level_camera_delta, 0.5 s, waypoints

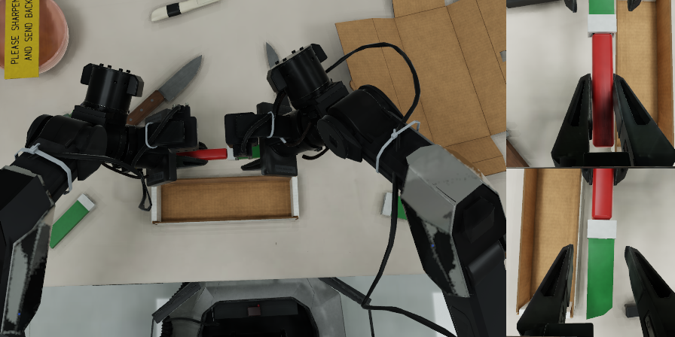R -8 788 177, -62 78 -5, -7 1 100, 38. L -84 793 173, 71 70 4, 7 -1 -100, 16. Camera 909, 0 98 19, 100 0 0

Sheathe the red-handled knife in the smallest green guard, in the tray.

R543483525501538493501 L498537450489507501484
